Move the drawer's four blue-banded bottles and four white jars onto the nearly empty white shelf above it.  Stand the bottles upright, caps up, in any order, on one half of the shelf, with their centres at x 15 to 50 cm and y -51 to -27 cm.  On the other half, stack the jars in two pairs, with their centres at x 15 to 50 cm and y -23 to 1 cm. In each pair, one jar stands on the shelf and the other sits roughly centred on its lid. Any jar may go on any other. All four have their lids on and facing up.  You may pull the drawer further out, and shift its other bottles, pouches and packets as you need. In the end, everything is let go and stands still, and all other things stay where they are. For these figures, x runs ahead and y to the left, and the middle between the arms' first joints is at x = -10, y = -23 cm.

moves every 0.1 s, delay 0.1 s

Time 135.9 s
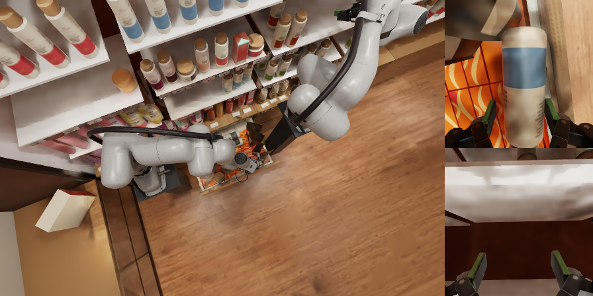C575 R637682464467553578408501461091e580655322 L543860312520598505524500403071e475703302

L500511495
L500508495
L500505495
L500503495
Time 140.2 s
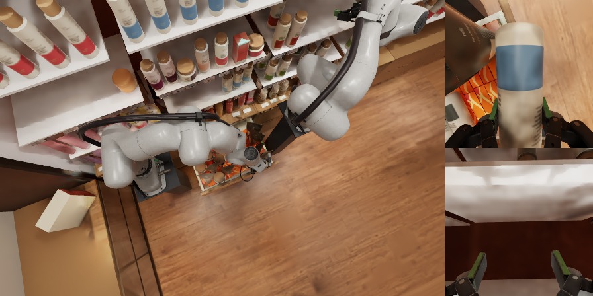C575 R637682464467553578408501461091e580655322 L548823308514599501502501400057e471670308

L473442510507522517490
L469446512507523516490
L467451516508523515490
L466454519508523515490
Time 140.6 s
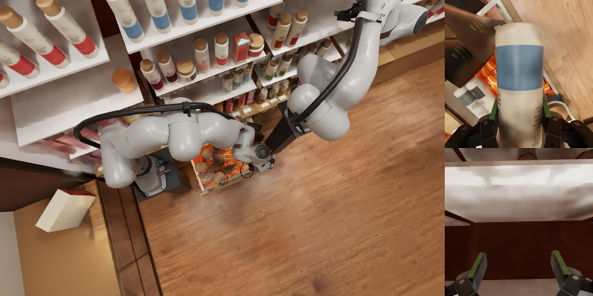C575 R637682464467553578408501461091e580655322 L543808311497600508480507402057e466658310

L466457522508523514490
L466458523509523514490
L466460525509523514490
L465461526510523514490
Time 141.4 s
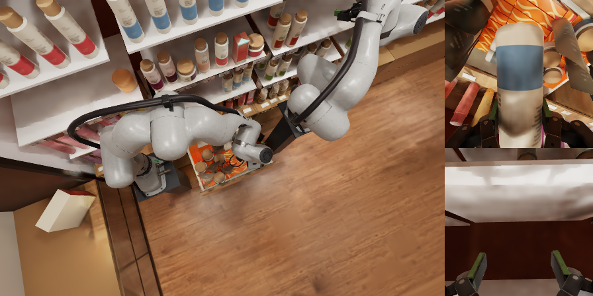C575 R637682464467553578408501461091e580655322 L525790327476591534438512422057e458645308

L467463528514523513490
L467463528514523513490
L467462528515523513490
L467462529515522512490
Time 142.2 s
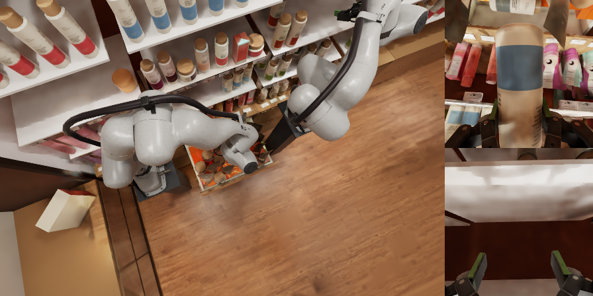C575 R637682464467553578408501461091e580655322 L509775345478569569410512459057e450635302

L467462529517521510490
L467461528517521509490
L468461529518520507490
L468461529518520506490
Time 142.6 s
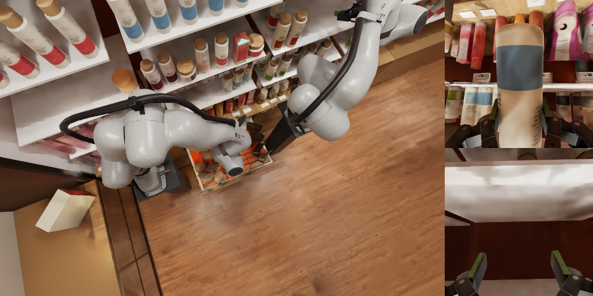C575 R637682464467553578408501461091e580655322 L501767355488553584402507482057e446631301

L467462529518520505490
L467462529518520504490
L475470518513514503490
L476472518511512502490
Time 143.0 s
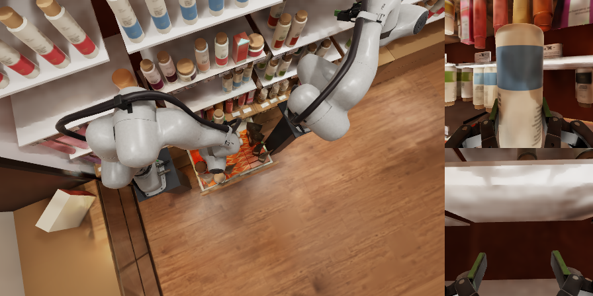C575 R637682464467553578408501461091e580655322 L493760366504536593400504503057e441628300

L481474517511512502490
L482475519511512501490
L483479514508509501490
L485482512506506500490
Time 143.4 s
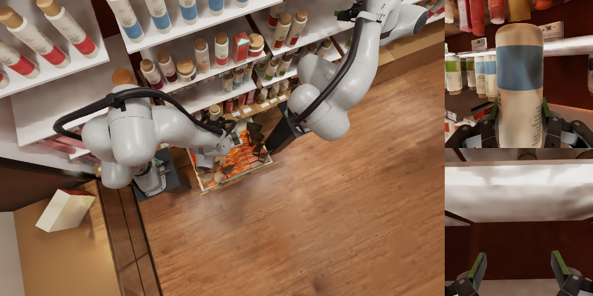C575 R637682464467553578408501461091e580655322 L489756372515526595401501515057e439626301

L489482511505505500490
L491481511504504500490
L491482510503503500490
L492479511502502500490
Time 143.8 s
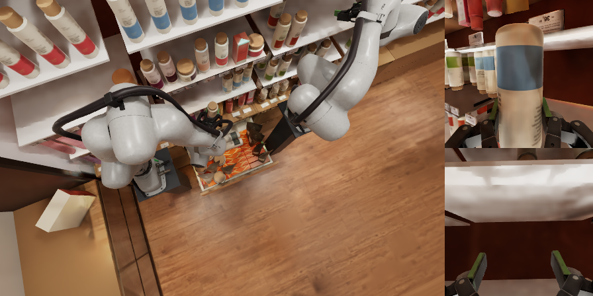C575 R637682464467553578408501461091e580655322 L487754375520522596402500520057e438626302

L494475512
L494476510
L494480506
L493484502
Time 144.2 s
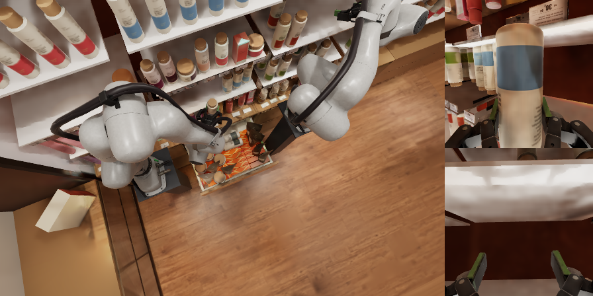C575 R637682464467553578408501461091e580655322 L487751378521520596402501521057e436625302

L493488500
L494490500
L494490500
L495490500
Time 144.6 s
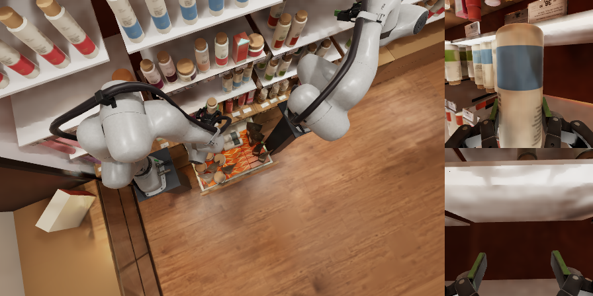C575 R637682464467553578408501461091e580655322 L486750379521520596402501521057e434624303

L497492500
L499495499
L500498499
hold
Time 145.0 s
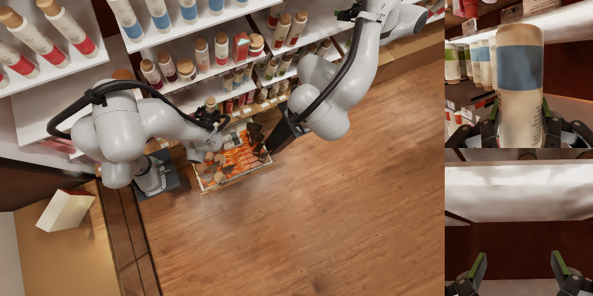C575 R637682464467553578408501461091e580655322 L485747379521521596402500521057e431622302

L502502500
L502503500
L502503500
L502503500
L501503501
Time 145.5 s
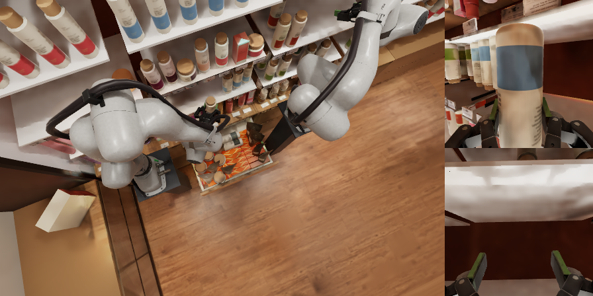C575 R637682464467553578408501461091e580655322 L485747379521521595402500522057e430621302

L501503501
L501503502
L501503501
L503504511
L506504520499499499490
L509505534498499499490
L512507545496499498490
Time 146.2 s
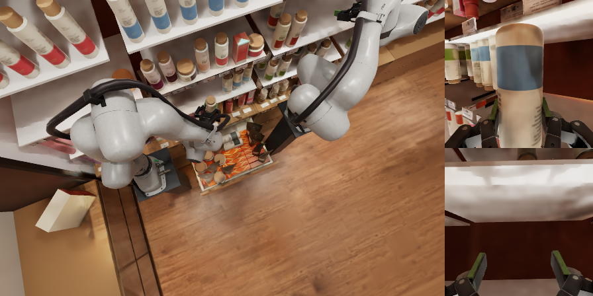C575 R637682464467553578408501461091e580655322 L485747381522521595403499522057e431622303

L511507545496498498490
L510509547496498498490
L511510546496498498490
L511510537497499498490
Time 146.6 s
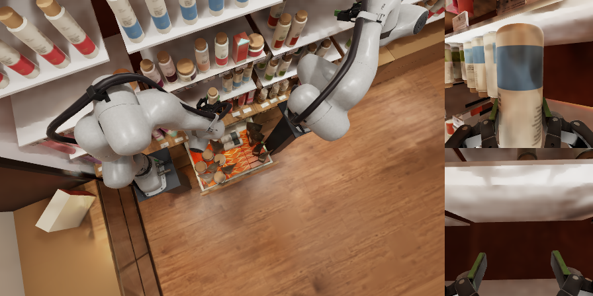C575 R637682464467553578408501461091e580655322 L488748393521524595402501521057e432623307

L511511535498499498490
L511511532
L511511529
L508510522498499498490
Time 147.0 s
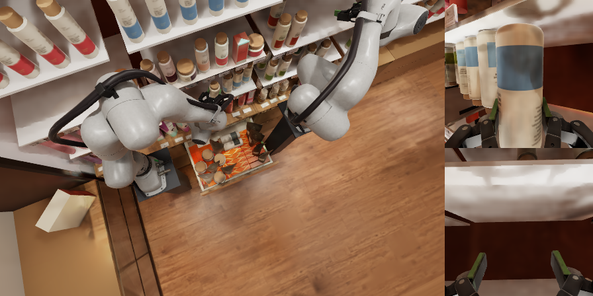C575 R637682464467553578408501461091e580655322 L490749402521524595402501521057e435626311

L507510520498499498490
L506510517498499498490
L506509516498500498490
L506509515498500498490
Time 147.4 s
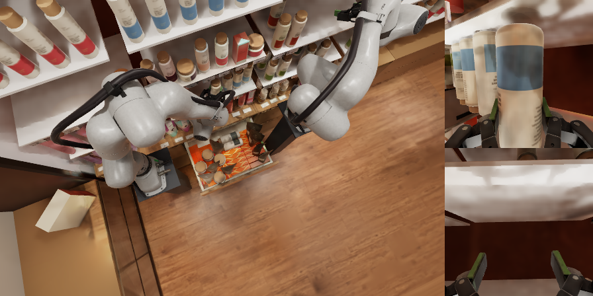C575 R637682464467553578408501461091e580655322 L491751407520525595402501521057e438628313

L505508514498500498490
L504510512498499497490
L503511510499499497490
L503513509
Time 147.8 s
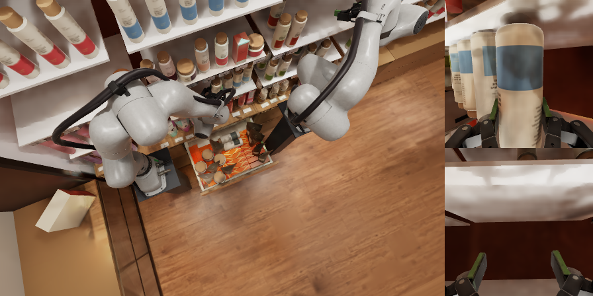C575 R637682464467553578408501461091e580655322 L492752410521525595402501521057e439629314

L503511507
L503508506
L503505506
L502505505
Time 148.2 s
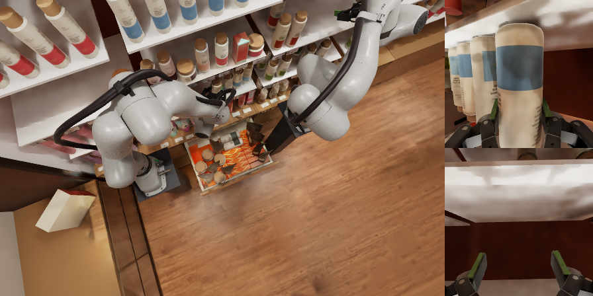C575 R637682464467553578408501461091e580655322 L492754411521525595402501521057e441631315

L501505504
L501505504
L501505502499500499514
L501505500498500500514
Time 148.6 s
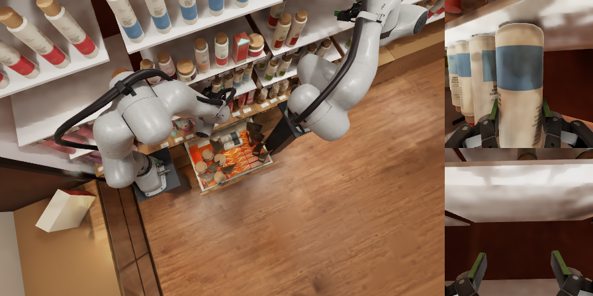C575 R637682464467553578408501461091e580655322 L492754412521524595402503520057e442631315

L501504499498500500514
L500505497498500500510
L500505497
L499504497
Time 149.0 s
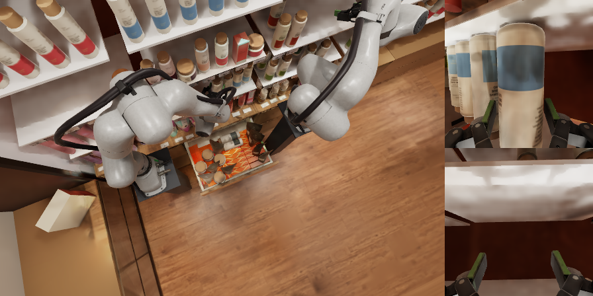C575 R637682464467553578408501461091e580655322 L493754413521525595402504520071e442631316

L499503498
hold
hold
hold
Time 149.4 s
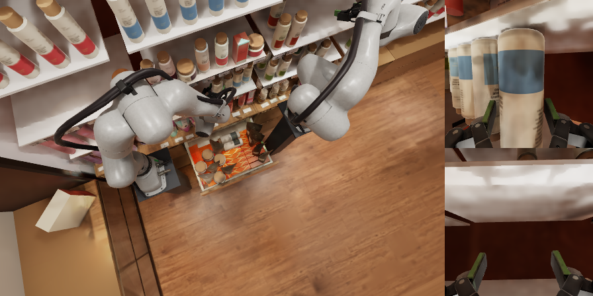C575 R637682464467553578408501461091e580655322 L493755412521526594402504520071e442631316

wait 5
L498499491
L496498483
L493497474
L491495468
L488490464
L487486462501498500500
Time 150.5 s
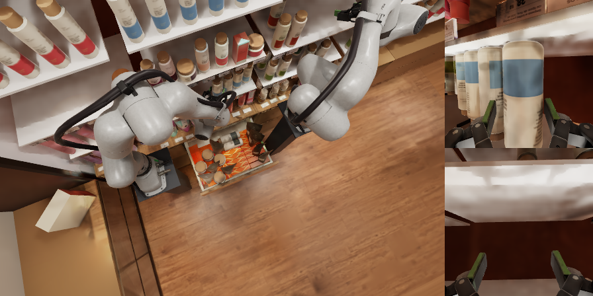C575 R637682464467553578408501461091e580655322 L493758407522527594402503522071e442631315

L485483459496494501500
L482482457492491503500
L482481457487488504500
L482482457483486505500
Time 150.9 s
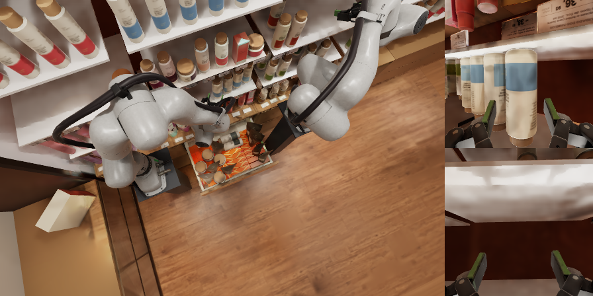C575 R637682464467553578408501461091e580655322 L490758397516532593401504516071e439628311

L482484460480485504500
L482486462479485504500
L483490463479485502485
L483493464479485502485
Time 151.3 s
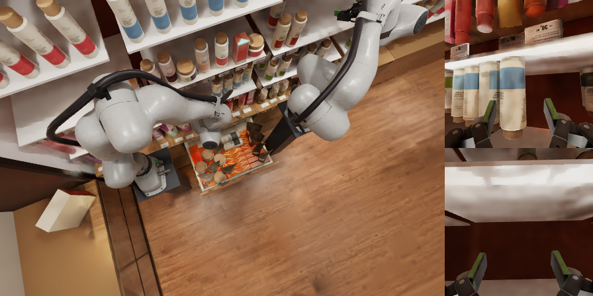C575 R637682464467553578408501461091e580655322 L487757386500550587400502499071e431623308

L484496465479485500485
L485498467479485500500
L487500469479484499500
L488500470479484498500
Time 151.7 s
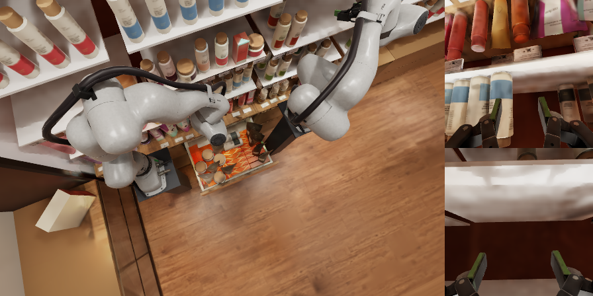C575 R637682464467553578408501461091e580655322 L484758377486567573402500482056e426620307

L492502471479484497500
L494502473479484496500
L497504474480484495500
L499506475480484494500
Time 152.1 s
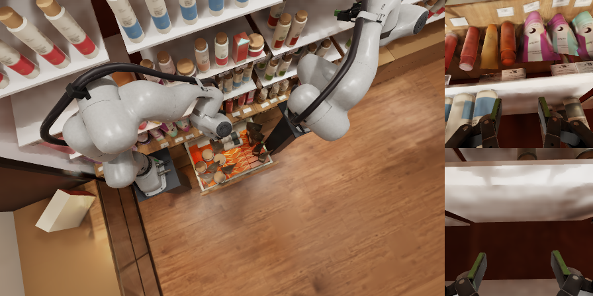C575 R637682464467553578408501461091e580655322 L482761369477581554407497464056e424619307

L500509476481484493500
L502511476481483493500
L503515477482483493500
L505519477482482492500
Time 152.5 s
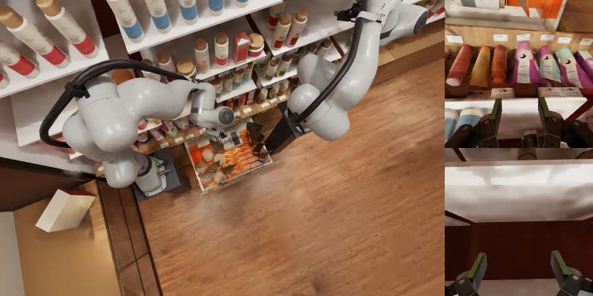C575 R637682464467553578408501461091e580655322 L481764362475591533415496448056e424619308

L507525478483482492500
L507530479484482491500
L508535479486481491500
L509538479487480490500
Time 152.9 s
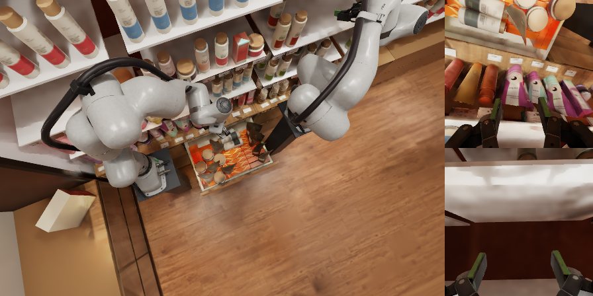C575 R637682464467553578408501461091e580655322 L483770356480597513427494432056e426621310

L510542479489480490500
L510545479490479489500
L509547479494480490500
L508548480497481491500
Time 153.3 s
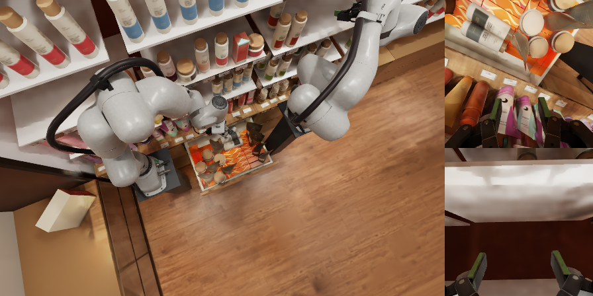C575 R637682464467553578408501461091e580655322 L487782351490599499443493418056e433626315

L506541483499484493500
L505536485500486495500
L504531487501488497500
L503526490502490498500
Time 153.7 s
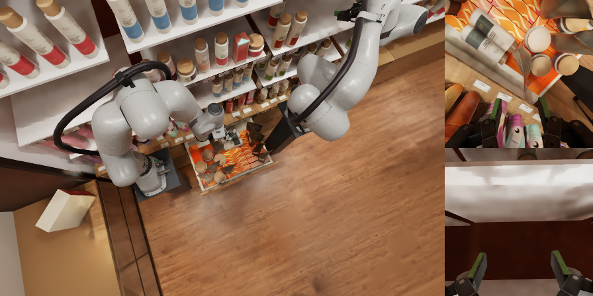C575 R637682464467553578408501461091e580655322 L489794347497600498455497411056e441632320

L503521492502491499500
L504516493502493499500
L504513495501496500500
L503512498
